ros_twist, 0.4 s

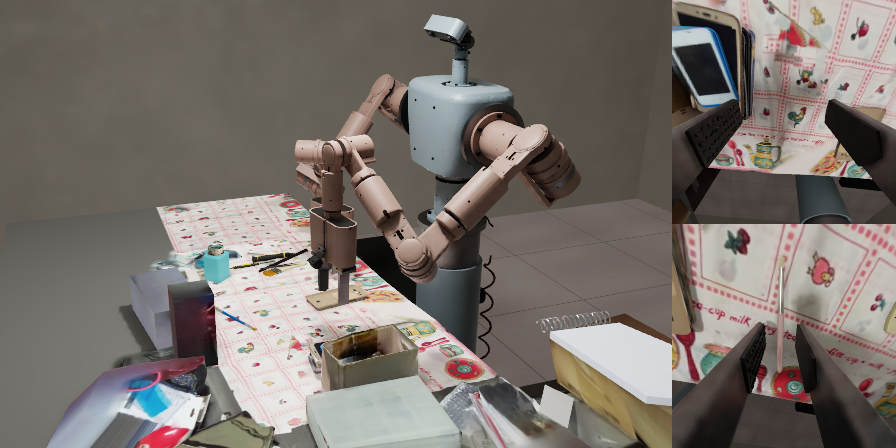R 306 -108 34, 0 1 -100, 30 -95 -1, 28. L 420 224 123, 0 0 -100, 18 -98 -1, 82. Camera 937 1681 852, -32 -88 -34, -94 34 0

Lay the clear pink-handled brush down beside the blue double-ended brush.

right_twist: {linear: {x: -0.002, y: 0.002, z: -0.035}, angular: {x: 0.00, y: 0.00, z: 0.00}}
right_gripper: {position: 0.024}
left_twist: {linear: {x: 0.000, y: 0.000, z: 0.000}, angular: {x: 0.00, y: 0.00, z: 0.00}}
left_gripper: {position: 0.082}
